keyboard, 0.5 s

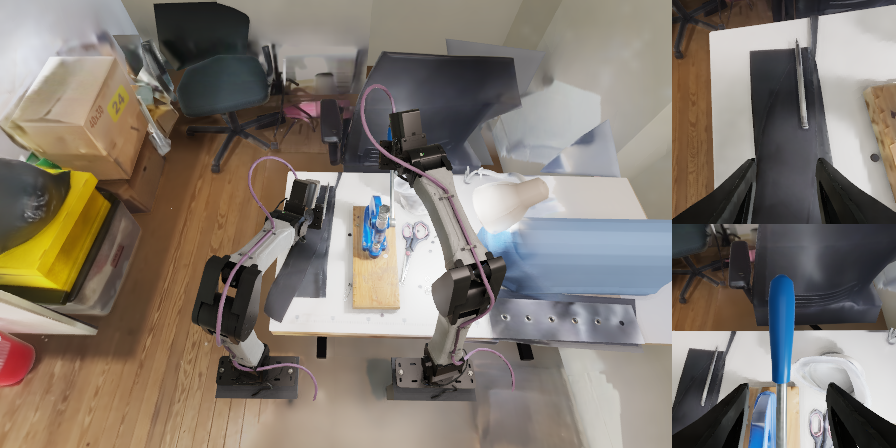R 153 686 586, 2 71 71, 100 0 -2, 50. L -83 865 520, 11 78 62, 98 1 -18, 39. Camera 984, -1 88 48, 100 1 0

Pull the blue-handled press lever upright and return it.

esc
